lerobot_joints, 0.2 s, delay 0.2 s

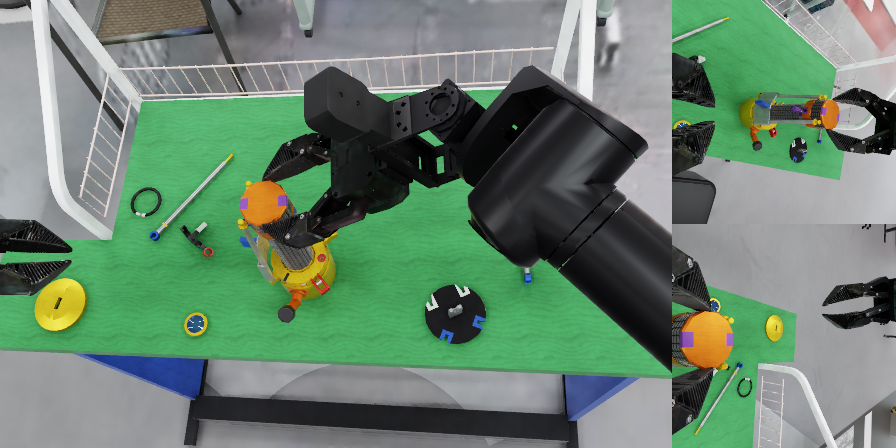R joints -52 -48 59 -104 -42 25 54, 441 10 248, -8 85 -52, 99 11 3, 53. L joints -19 106 -38 -128 65 8 -38, 365 230 263, 26 -73 -64, -94 -33 0, 15. Camera 160 -200 874, 38 19 -91, 10 -98 -16
{"right_j1.pos": -52.2, "right_j2.pos": -48.1, "right_j3.pos": 58.8, "right_j4.pos": -103.9, "right_j5.pos": -42.3, "right_j6.pos": 25.1, "right_j7.pos": 54.0, "right_grip.pos": 56, "left_j1.pos": -19.2, "left_j2.pos": 105.9, "left_j3.pos": -37.9, "left_j4.pos": -127.8, "left_j5.pos": 65.3, "left_j6.pos": 8.1, "left_j7.pos": -38.4, "left_grip.pos": 16}

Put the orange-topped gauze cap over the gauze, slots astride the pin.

{"right_j1.pos": -51.9, "right_j2.pos": -48.0, "right_j3.pos": 59.0, "right_j4.pos": -103.4, "right_j5.pos": -42.1, "right_j6.pos": 24.1, "right_j7.pos": 54.4, "right_grip.pos": 12, "left_j1.pos": -19.2, "left_j2.pos": 105.9, "left_j3.pos": -37.9, "left_j4.pos": -127.8, "left_j5.pos": 65.3, "left_j6.pos": 8.1, "left_j7.pos": -38.4, "left_grip.pos": 17}
